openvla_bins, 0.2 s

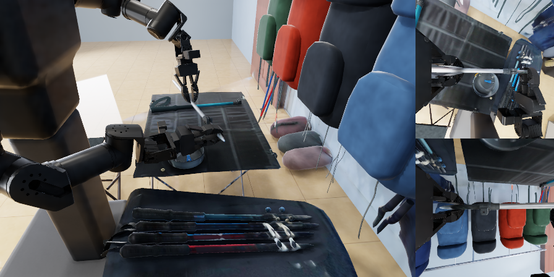R 37 -19 829, 93 -21 31, 0 -83 -56, 13. L -68 -161 1025, 14 95 27, -92 23 -32, 14. Camera 627, 0 -83 -56

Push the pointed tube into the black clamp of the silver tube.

126 126 131 128 128 128 0 128 128 128 128 128 128 0
